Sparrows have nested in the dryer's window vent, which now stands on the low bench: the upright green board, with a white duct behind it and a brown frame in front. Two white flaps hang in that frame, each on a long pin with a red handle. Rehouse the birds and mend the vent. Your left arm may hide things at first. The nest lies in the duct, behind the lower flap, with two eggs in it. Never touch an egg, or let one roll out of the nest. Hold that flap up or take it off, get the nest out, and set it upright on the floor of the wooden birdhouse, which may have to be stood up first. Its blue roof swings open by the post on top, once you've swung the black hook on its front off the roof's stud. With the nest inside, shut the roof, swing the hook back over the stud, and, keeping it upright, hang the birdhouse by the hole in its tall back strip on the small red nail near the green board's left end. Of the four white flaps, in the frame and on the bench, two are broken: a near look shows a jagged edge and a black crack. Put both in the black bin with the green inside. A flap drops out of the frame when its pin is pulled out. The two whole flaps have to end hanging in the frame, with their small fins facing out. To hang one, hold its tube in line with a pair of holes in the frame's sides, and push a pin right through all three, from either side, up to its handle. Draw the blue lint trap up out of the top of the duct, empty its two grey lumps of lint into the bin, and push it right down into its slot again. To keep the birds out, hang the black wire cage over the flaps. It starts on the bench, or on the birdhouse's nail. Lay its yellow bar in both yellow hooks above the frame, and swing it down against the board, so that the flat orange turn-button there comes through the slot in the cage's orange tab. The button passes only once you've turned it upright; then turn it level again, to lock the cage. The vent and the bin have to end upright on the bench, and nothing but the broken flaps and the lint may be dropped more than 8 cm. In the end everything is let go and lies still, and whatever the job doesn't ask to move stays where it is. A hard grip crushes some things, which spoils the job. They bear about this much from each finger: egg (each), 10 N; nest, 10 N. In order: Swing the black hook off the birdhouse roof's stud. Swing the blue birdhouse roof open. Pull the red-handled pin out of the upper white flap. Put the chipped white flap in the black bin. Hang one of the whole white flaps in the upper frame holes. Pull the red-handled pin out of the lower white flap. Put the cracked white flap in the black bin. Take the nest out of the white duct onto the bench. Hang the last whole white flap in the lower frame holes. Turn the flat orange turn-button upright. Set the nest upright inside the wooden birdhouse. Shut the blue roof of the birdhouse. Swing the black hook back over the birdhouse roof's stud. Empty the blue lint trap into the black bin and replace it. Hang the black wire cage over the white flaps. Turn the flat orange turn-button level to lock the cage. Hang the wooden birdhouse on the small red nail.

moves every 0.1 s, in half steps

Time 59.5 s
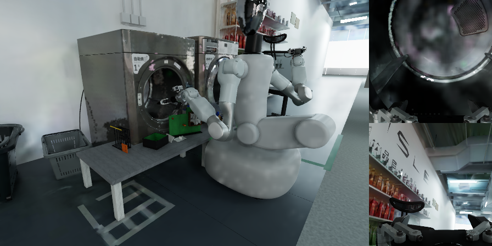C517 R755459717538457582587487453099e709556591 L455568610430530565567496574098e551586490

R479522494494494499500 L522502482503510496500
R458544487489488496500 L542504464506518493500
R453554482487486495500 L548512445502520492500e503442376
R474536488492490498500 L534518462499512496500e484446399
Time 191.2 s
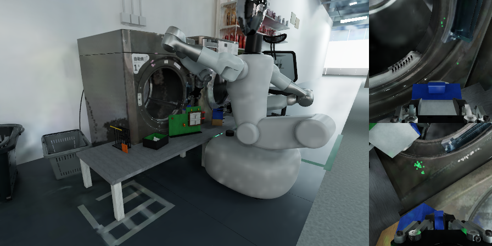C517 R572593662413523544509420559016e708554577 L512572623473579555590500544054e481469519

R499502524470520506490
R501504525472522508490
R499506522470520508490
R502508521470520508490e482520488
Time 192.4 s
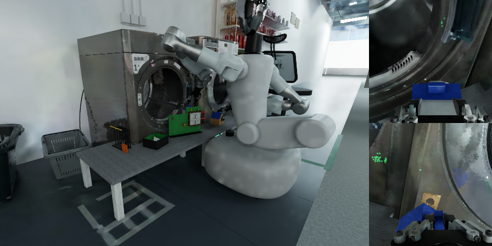C517 R575600674430536561557477579016e696565566 L512572623473579555590500544054e481469519

R510514510481516514490e505498507
R505516503484512509490
R506514501485512511490
R507512504487512514490e507496506
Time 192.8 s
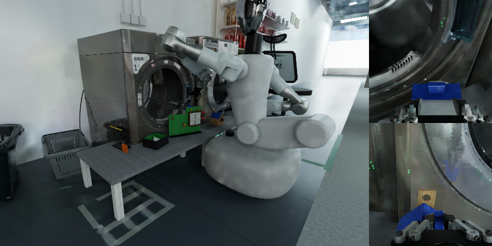C517 R577602676433537564566492574016e695565565 L512572623473579555590500544054e481469519

R509514504485512511490e515492517
R504514499491506506490
R500508498495502503521
R500504498498502502521e507496508
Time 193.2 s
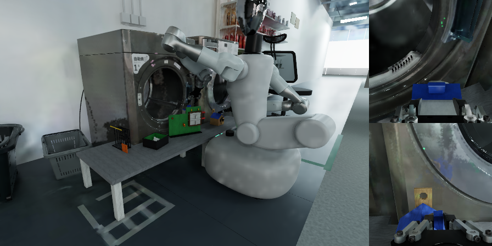C517 R578603676434538565570499572018e696565567 L512572623473579555590500544054e481469519

R500502500500500500518e507496508
R498502498500498500506
hold
hold
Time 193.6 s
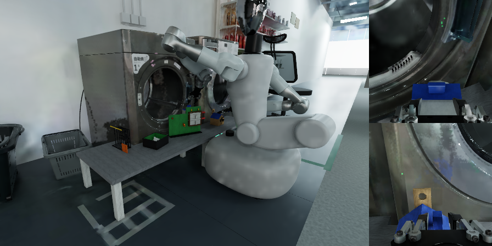C517 R578604676434538565570500572036e697564567 L512572623473579555590500544054e481469519

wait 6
R510488490
R518478481
R521470480e536458501
R519468479e540454506
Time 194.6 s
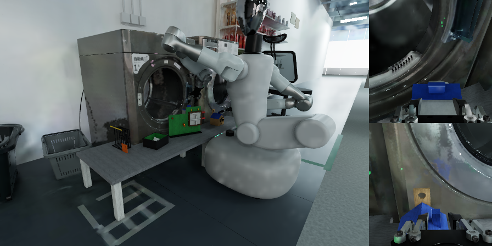C517 R582601672434538565570500571036e701558565 L512572623473579555590500544054e481469519

R523472476
R529474477
R543498478502500500491
R552518478504502503491e531436488
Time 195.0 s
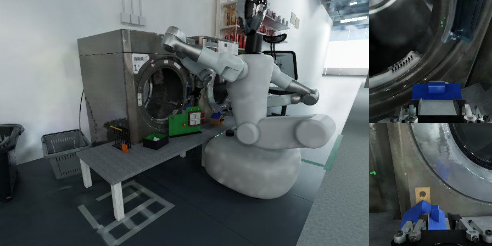C517 R589598667433536565570500571032e707547562 L512572623473579555590500544054e481469519

R551530482502502502493e527446499
R529542467
R514546460
R509548457498502502500
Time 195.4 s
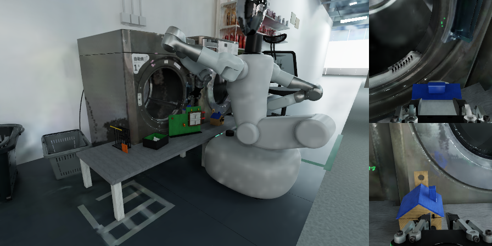C517 R595605661433535566570500571027e710540560 L512572623473579555590500544054e481469519

R505528477e507492508
R500522480e509496514
R493520476
R495524476
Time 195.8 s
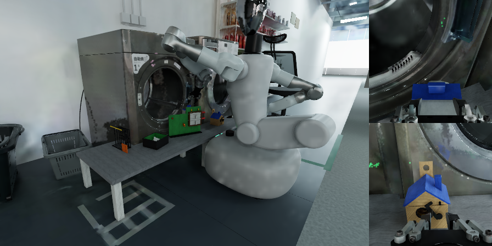C517 R595610656433535566570501571027e710540561 L512572623473579555590500544054e481469519

R497518483
R497512487
R496512489
R496510491
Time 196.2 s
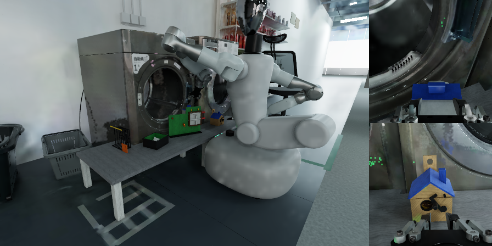C517 R595613653433535566570501571027e709540559 L512572623473579555590500544054e481469519

R496510491502502502500
R498508491e499506504
R497510493e503502507
R497504495
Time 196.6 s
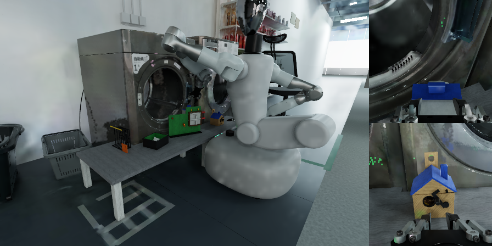C517 R594615652434535567571501570027e709541560 L512572623473579555590500544054e481469519

hold
hold
hold
R479498522502496498500
R463498539503494496500
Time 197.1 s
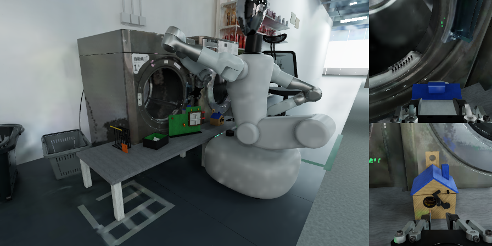C517 R592615654433535566570500571027e709544561 L512572623473579555590500544054e481469519

R470492535
R477500524
R475506523
R480506518
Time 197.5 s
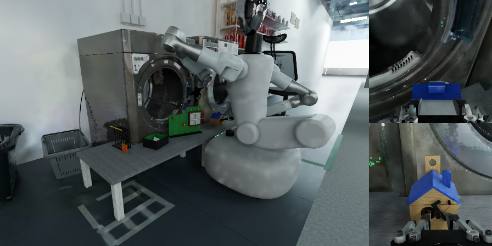C517 R587615660433534565569499572027e707550566 L512572623473579555590500544054e481469519

R488506510
R488506510
R492504507500498500480
R498502502500498500480e493506492
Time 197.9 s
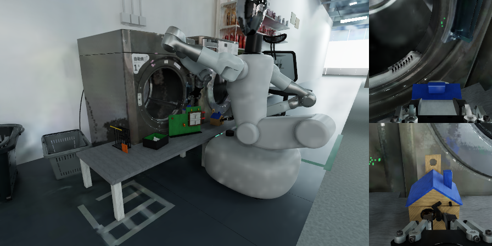C517 R585616661432535565569499573015e706553567 L512572623473579555590500544054e481469519

R500500500500500500487e494502489
hold
hold
hold
R502498502490500510500
